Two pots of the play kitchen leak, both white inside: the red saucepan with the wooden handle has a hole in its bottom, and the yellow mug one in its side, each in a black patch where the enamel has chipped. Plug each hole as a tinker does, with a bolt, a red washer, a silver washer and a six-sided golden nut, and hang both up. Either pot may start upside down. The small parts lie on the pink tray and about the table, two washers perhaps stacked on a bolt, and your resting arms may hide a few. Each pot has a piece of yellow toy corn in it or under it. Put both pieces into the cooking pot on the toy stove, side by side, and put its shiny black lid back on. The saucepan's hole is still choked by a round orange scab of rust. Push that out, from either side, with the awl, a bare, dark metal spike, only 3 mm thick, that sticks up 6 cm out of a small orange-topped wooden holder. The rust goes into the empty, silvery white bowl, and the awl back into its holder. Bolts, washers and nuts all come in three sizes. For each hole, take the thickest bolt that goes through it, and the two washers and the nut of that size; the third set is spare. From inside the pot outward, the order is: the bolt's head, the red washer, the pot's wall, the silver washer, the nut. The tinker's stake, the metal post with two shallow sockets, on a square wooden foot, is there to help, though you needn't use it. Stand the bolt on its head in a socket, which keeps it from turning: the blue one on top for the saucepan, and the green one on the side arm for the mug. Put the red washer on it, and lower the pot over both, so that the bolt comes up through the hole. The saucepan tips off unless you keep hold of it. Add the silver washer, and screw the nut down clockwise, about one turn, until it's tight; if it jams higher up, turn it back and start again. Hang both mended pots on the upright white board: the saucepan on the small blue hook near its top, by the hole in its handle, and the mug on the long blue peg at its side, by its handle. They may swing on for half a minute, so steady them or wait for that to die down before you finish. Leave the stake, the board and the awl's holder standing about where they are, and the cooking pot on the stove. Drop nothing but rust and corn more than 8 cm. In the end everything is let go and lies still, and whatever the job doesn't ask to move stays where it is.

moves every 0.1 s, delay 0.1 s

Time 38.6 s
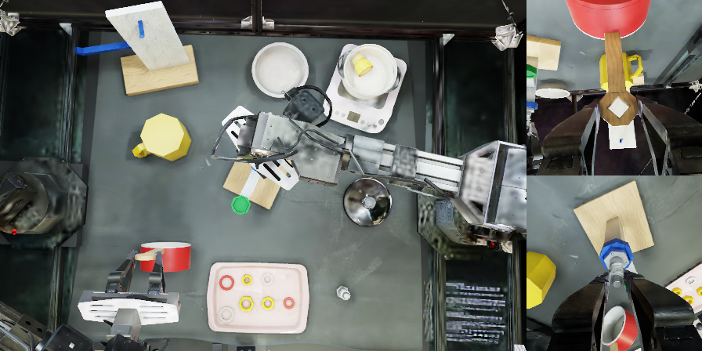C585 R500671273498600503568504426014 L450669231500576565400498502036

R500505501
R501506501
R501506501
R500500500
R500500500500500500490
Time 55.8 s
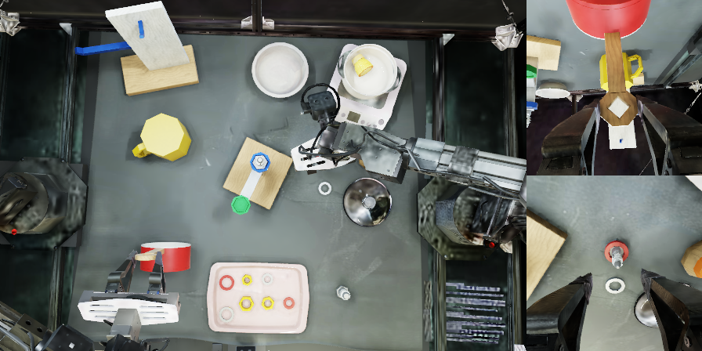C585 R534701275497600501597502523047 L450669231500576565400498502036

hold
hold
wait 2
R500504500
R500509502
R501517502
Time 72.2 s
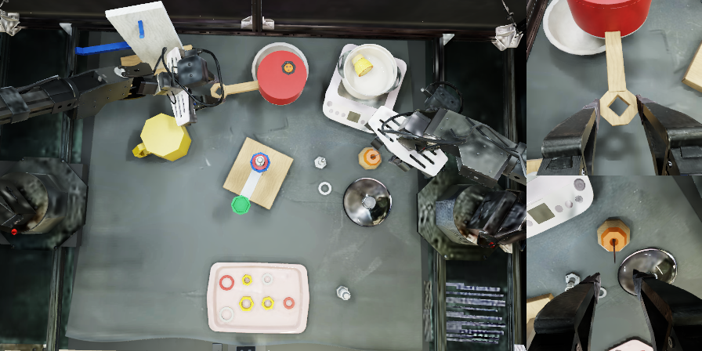C585 R564688279499600503575503433031 L482700313575564512515501401036

L496504502
L497503502
L499501501
hold
hold
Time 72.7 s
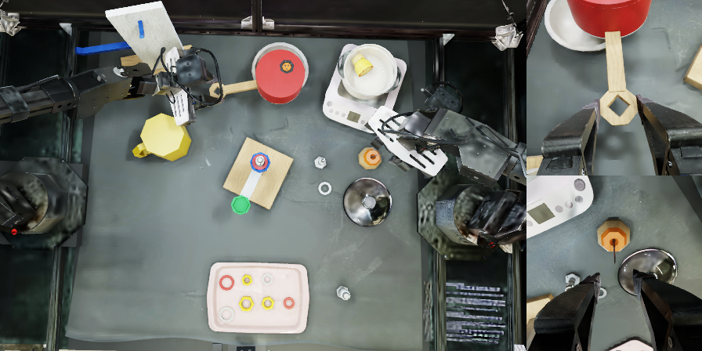C585 R564688279499600503575503433031 L481701313575565513517500401036

R500503501
R500507501
R501513502
R500517501
R500518501
R500517500
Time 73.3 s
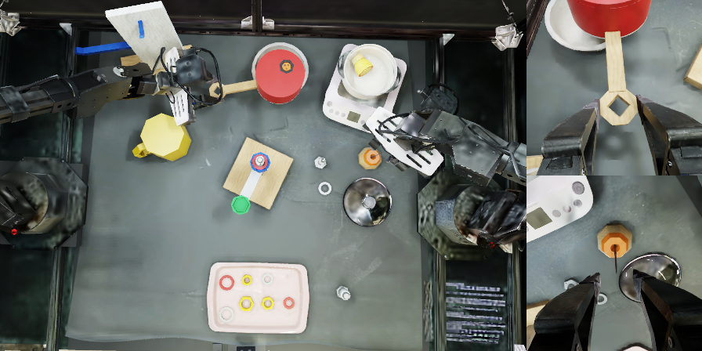C585 R564693280499600503574503433031 L481701313575565513517500401036

R500512500
R500508500
R500503500500500500470
R500501500499500501470
R501501499499500500484
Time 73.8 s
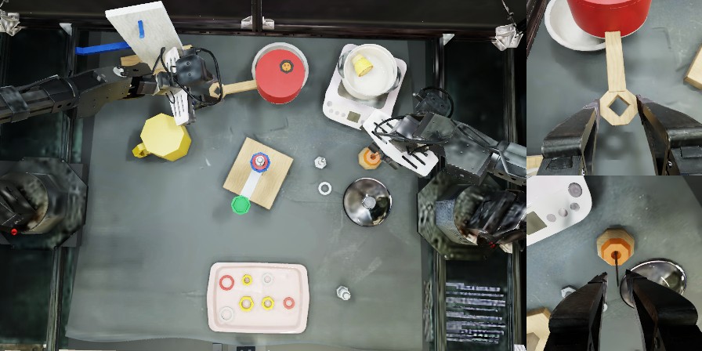C585 R565696280499600503575503434003 L481701313575565513517500401036

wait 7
R499499500
R498498500
R498495501
R496491502
R494484503
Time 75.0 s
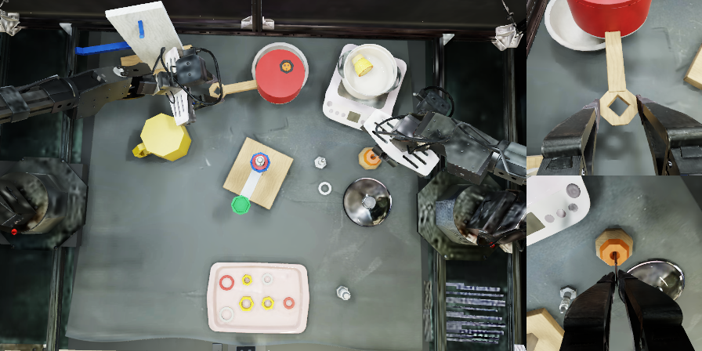C585 R565696280500600502575501433003 L481701313575565513517500401036

R493478504
R489469507501504502499
R485463510501508502499
R473458520501515502499
R464456527501521502499
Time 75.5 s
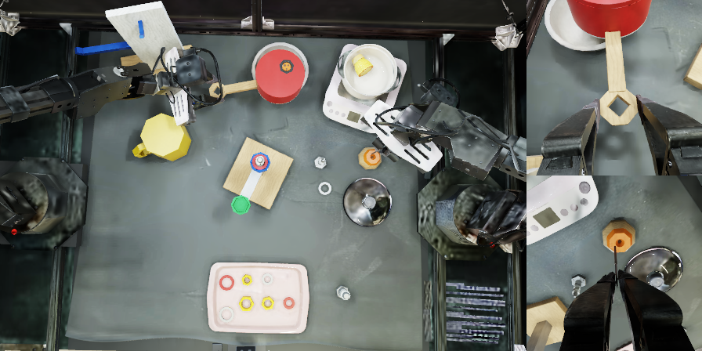C585 R561684283500600502568501427003 L481701313575565513517500401036

R454458535501527501499
R448460541501531501499
R445462544501534501499
R445464546501536502499
R447467546502537502499
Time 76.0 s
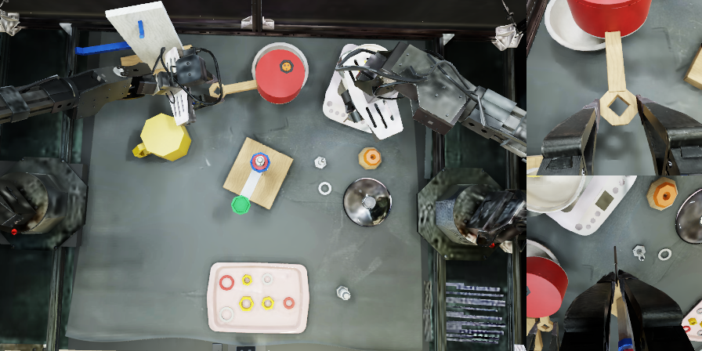C585 R540670301502600502525501403003 L481701313575565513517500401036

R449470545502537501499
R453474543501537501499
R457477541501538502499
R466483535502534502499
R472490529502529502499
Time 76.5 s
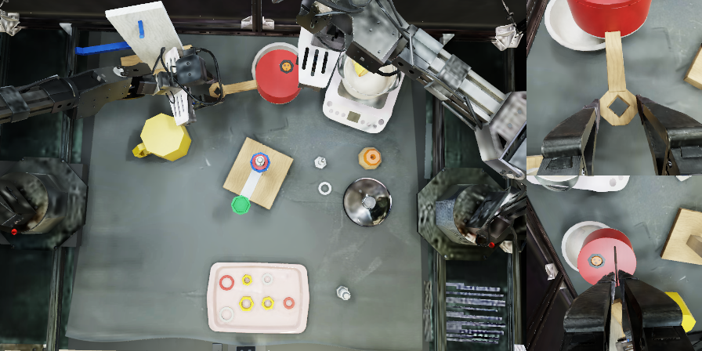C585 R522663319504600501466502406003 L481701313575565513517500401036

R481496520501521502499
R488499514502515502499
R494498508502508503499
R498497504502503503499
R499493502502501503499
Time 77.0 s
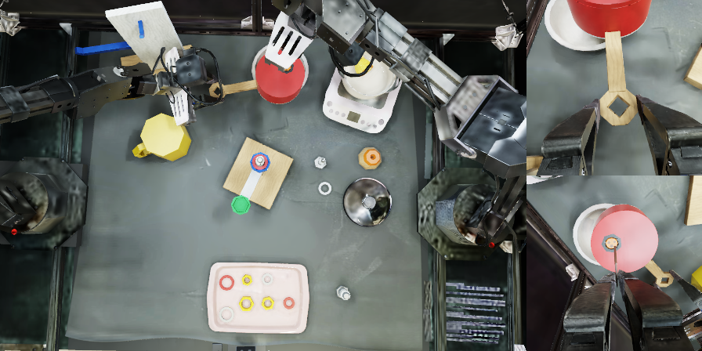C585 R517667325503600501448503415003 L481701313575565513517500401036

R501491501
R501489500
R500489499
R501489500
R501489500
R501489501
R501491500
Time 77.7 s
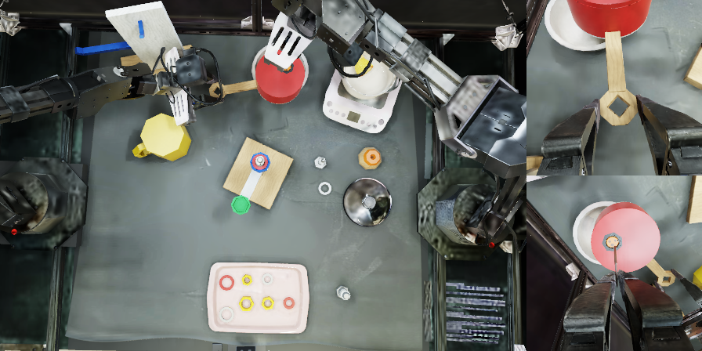C585 R517667325503600502447503415003 L481701313575565513517500401036

R500492500
R500496499
R500498499
hold
hold
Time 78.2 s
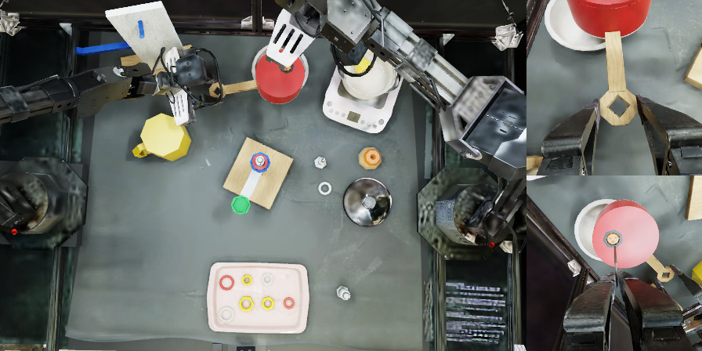C585 R517665325502600502447503415003 L481701313575565513517500401036

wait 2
R501503500
R502507500
R502510501
R503512501
R502511501
